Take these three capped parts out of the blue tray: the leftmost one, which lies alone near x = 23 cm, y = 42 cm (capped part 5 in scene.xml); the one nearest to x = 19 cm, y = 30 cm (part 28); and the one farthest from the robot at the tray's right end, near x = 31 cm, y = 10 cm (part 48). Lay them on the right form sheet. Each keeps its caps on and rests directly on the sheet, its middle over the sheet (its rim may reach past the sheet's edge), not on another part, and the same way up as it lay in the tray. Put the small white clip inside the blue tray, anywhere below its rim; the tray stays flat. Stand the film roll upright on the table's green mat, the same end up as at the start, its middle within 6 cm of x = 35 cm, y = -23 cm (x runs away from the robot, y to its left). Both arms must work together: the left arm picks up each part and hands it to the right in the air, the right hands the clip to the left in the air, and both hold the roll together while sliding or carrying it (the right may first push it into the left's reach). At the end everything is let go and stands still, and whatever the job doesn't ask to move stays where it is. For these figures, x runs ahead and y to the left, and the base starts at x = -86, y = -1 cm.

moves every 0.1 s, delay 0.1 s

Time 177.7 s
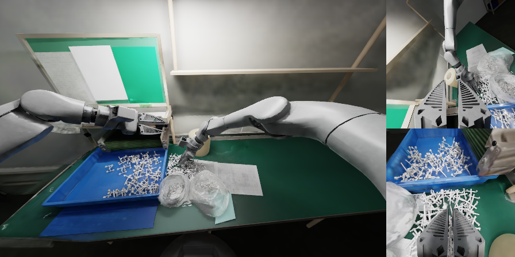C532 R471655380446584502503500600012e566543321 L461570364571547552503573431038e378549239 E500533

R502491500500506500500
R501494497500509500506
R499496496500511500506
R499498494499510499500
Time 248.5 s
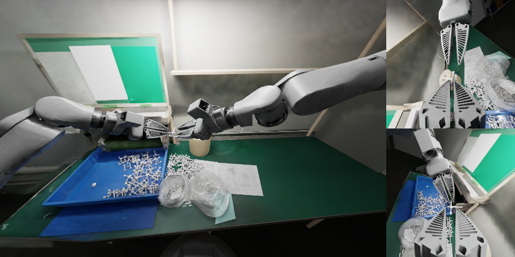C532 R479569354427551545524458587026e619501289 L467576360572549549504568427007e380558242 E500533

R477517513495499500500e476496528
R486514504497499499500e486499517
R495508498
R499503498
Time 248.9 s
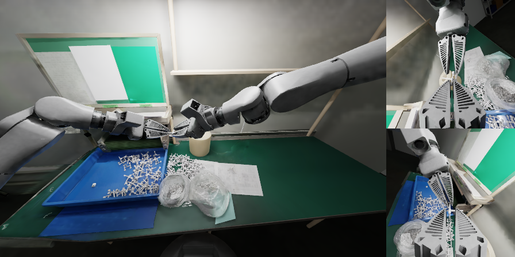C532 R473573358427553543524461589026e613499295 L467576360572549549504568427007e380558242 E500533

R500503498
R500502499
R500502499
R500502499
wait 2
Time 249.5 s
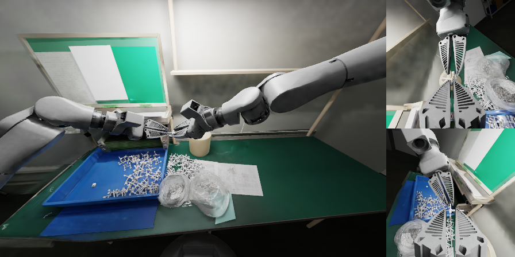C532 R473573358427553543524461589026e613499296 L467576360572549549504568427007e380558242 E500533

R500500500500500500495
R500500500500500500495
R500500500500500500492
R500500500500500500492
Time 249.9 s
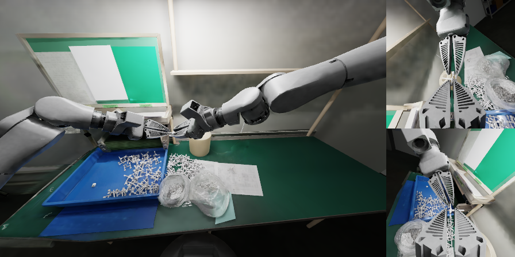C532 R473573358427553543524461589020e613499296 L467576360572549549504568427007e380558242 E500533

R500500500500500500492
R500500500500500500494
R500500500500500500495
R500500500500500500495
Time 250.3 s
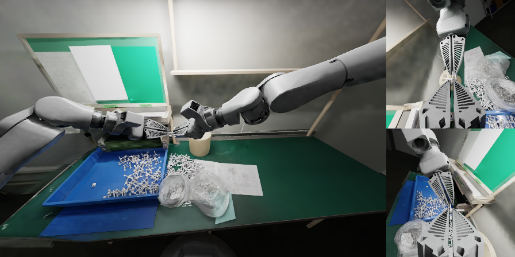C532 R473573358427553543524461589005e613500296 L467576360572549549504568427007e380558242 E500533

hold
hold
hold
R500500500500500500506
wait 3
L500500500500500500520
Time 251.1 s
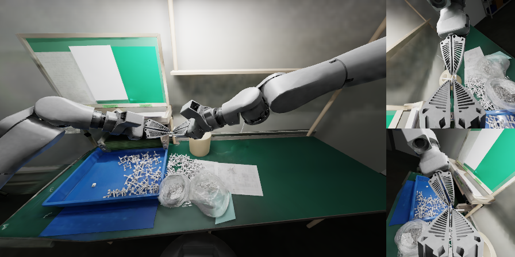C532 R473573358427553543524461589004e613500296 L467576360572549549504568427007e380558242 E500533

L500500500500500500520
L500500500500500500514
hold
hold
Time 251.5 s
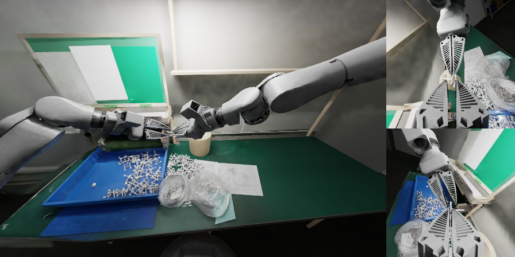C532 R473573358427553543524461589004e613500296 L467576360572549549504568427025e380558241 E500533

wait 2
L497496498
L493493495
L488489491e496486488
L485486489e495481485
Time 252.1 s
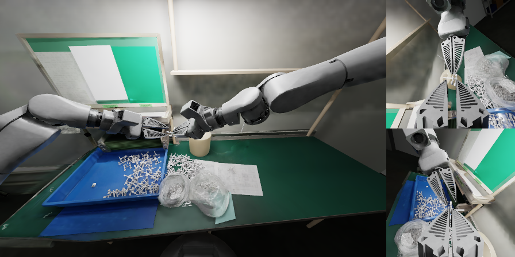C532 R473573358427553543524461589004e613500296 L465572359572548550504569428025e380557240 E500533

L487492490
L491495491
L496497495e498491495
L499499498e498491497
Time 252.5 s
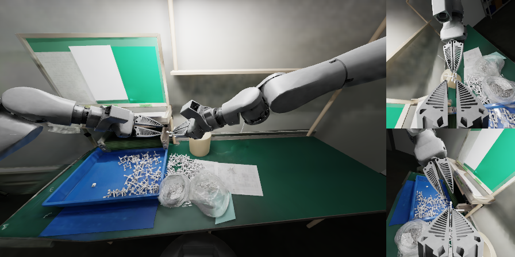C532 R473573358427553543524461589004e613500296 L461569356572549550504569427025e379553236 E500533

hold
hold
L500498501
L500498501
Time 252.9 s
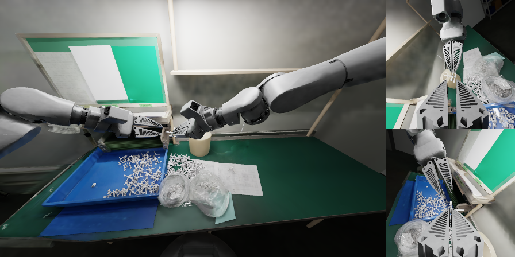C532 R473573358427553543524461589004e613500296 L460570355572549549503568427025e379552235 E500533

hold
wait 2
R501500503499500501500e502503499
R506503511496502504500e505509499
R513506524491504508500e510516497
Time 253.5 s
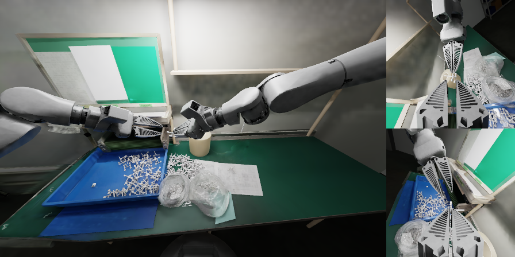C532 R474574358427553542524463590004e613501296 L460569356572549549503568427025e379552235 E500533

R523511536488507511500e513524495
R535516546486509513500e516531493
R550524550484510515500e518536489
R567533553485512516500e519539485
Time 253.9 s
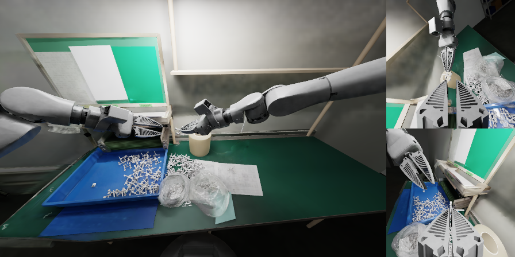C532 R484579373423549540536483592004e618510293 L460569356572549549504568427025e379552235 E500533

R584542549486513516500e520541480
R598551538488513514500e519541475
R612561524490513511500e517539471
R619567505491511508500e515536468
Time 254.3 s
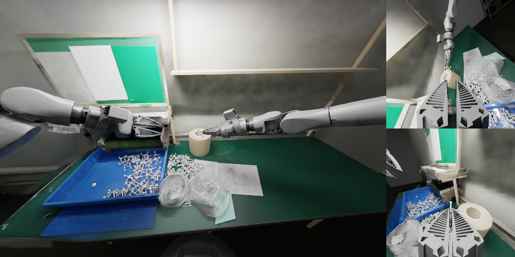C532 R517596390420542543551508586004e625525286 L460569356572549549504568427025e379552235 E500533

R620569486493510505500e513533466
R616568468494509502500e511528465
R606563453494506499500e509522466
R591552447495504497500e506517470
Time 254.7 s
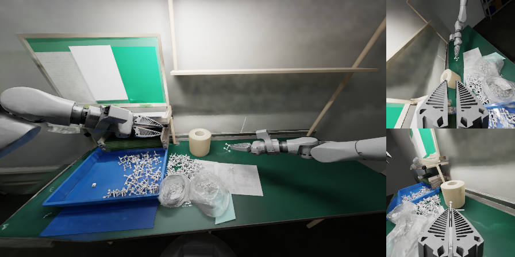C532 R562623384423542548559519578004e631537274 L460569356572549549504568427025e379552235 E500533

R574543447495503497500e504513473
R553530456496502497500e503509480
R532518471497501498500e502505487
R513506488e501503495
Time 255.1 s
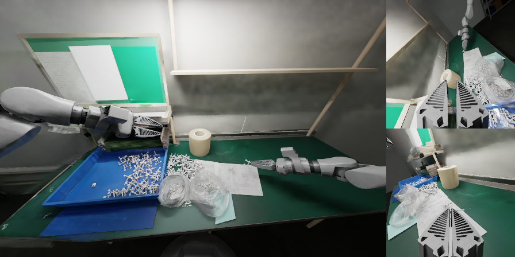C532 R589638366426548547562522575004e632541265 L460569356572549549504568427025e379552235 E500533

R503501497
hold
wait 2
L500501503500499499500e500501500
L498504513498495495500e501504501
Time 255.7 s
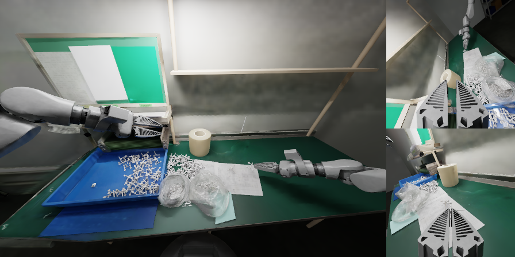C532 R591639364427549547563522575004e633542263 L460569356572549550504568427025e379552235 E500533

L494511525496490490500e502510501
L487519537495484486500e503515500
L480529545493479484500e505519500
L472544548491476484500e506522500
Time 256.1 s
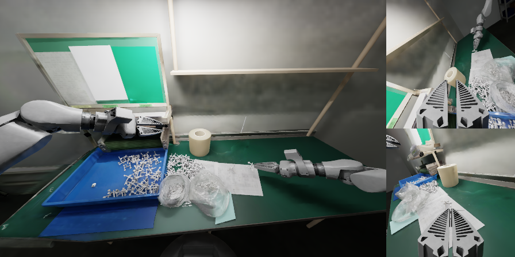C532 R591639364427549547563522575004e633542263 L456575370568539562530562427025e380557236 E500533

L465558548490474485500e507524500
L458572542489472487500e509525499
L455583532487471489500e510526498
L455591520486473492500e511525498
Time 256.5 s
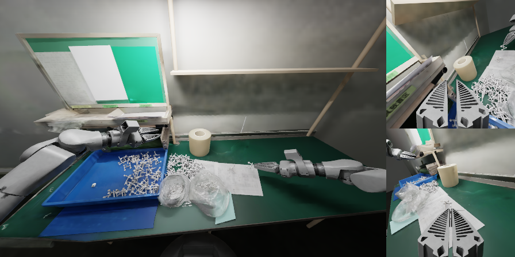C532 R591639364427549547563522575004e633542263 L440602387548538579566543439025e383566236 E500533

L459592507487475496500e511523498
L464586498488478499500e510521497
L472575490489483500500e509518497
L479557488491488500500e508513498
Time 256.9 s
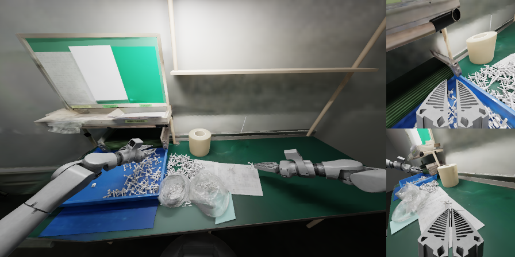C532 R591639364427549547563522575004e633542263 L427632388527548583583533454025e386573235 E500533

L487536491495492501500e505508498
L495517495497497500500e502504499
L500507497
L500503498
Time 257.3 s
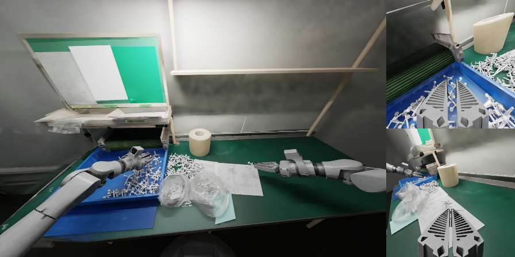C532 R591639364427549547563522575004e633542263 L423644386519553582587530460025e388576235 E500533

L500502498
L500502498
L501502498
hold
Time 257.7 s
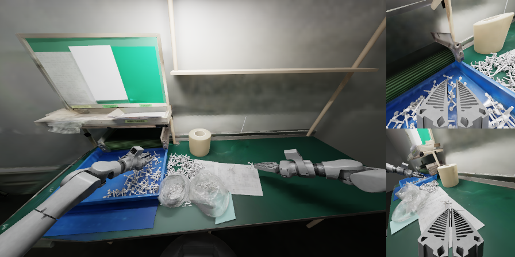C532 R591639364427549547563522575004e633542263 L422644385519554582587530460025e388576235 E500533

hold
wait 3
R500502500499501501500 L500500502500497500500
R500503500499502502500 L501501504499494499500
R501507500497503503500 L503503507497490497500
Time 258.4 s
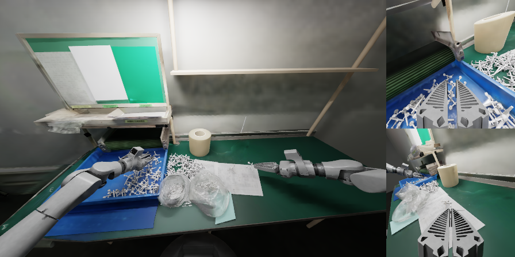C532 R591639364426548548563523574004e632542264 L422645385516555582588529463025e390579236 E500533

R501509501495504503500 L504503509496487495500
R501512500494504504500 L505502511496485494500
R500512500494505504500 L505502512496484493500
R500515497493505504500 L506502513495483493500
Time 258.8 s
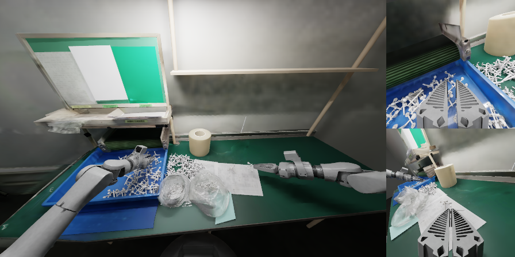C532 R591642365426547549565530570004e632544265 L422648388505559581595522478025e395586240 E500533

R500513499493505505500 L507502513495483493500
R500513499493505505500 L509501514496484493500
R500515498493505504500 L509503513495484493500
R500512498494504503500 L509504511495485493500
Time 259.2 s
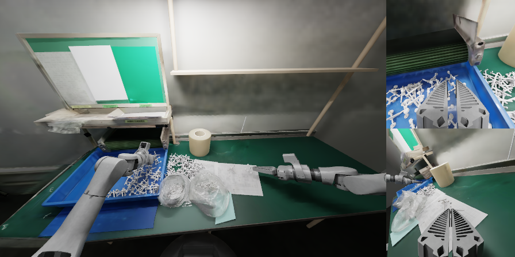C532 R591646364427547550568540562004e632545267 L423650391491564576599514500025e409597250 E500533

R500510499495503503500 L510502511496487494500
R501509500497502502500 L507504511498492496500e516503519
R500511499 L504506512499495498500e502497514
R500511499 L497507512500498500495
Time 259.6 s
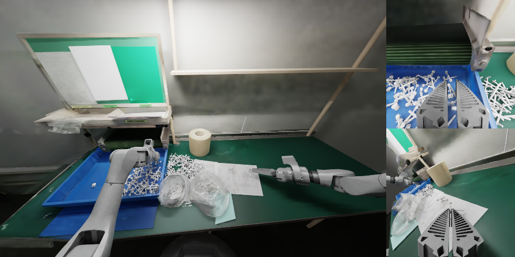C532 R591651364427547550568545557004e631547268 L426653395484569570599507515025e420602259 E500533

R500509500 L497506512501499500495
R500506500499501500523 L497503508501500500492
R500502501499501500523 L498500504500500500492
R500500501500501500515 L498498503500500500492
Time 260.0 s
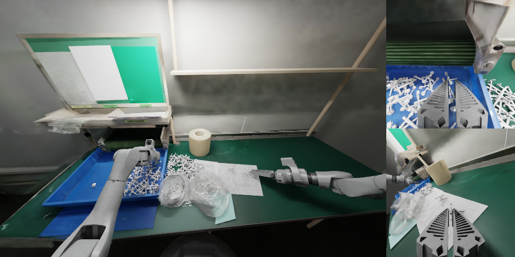C532 R591653364427548549568545557018e630549269 L425655398484569570599507516016e419601261 E500533

L499499502500500500494
L500500501500500500495
L500500500500500500495
L500500500500500500495
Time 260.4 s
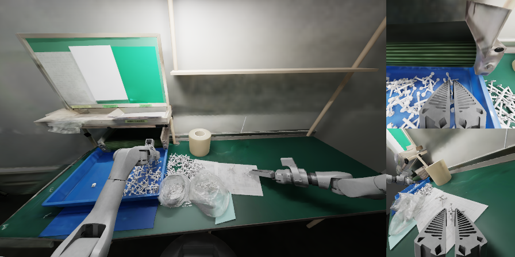C532 R591653364427547550569546557026e630549269 L425654398484569570598507516008e419600262 E500533

L500500500500500500495
L500500500500500500506
R506493500 L500492500
R512485499 L500484500
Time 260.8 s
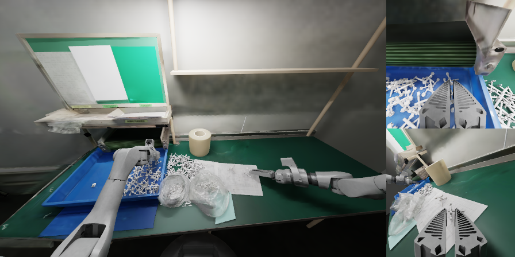C532 R591653364428548550569545556026e631548269 L425654398484569570599507516008e419600262 E500533

R512474498 L501471490
R510466500 L503464479e498502493
R506468504 L505471477e489498489
R503475507 L499481480
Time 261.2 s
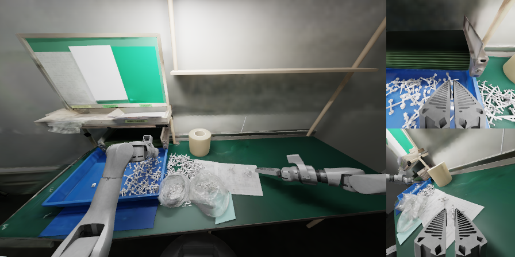C532 R595644362427548549569546556026e632544264 L426643393485569570599506516008e419601261 E500533

R501487504 L496491489
R500494503 L496497496
L498500498
L498500498
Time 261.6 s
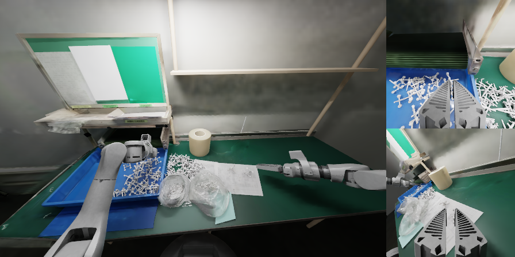C532 R596639364428547550569545557026e633542262 L426640390484569570599507516008e416600259 E500533

hold
hold
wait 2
L498500500e498500497
L492498499502500500500e494499492
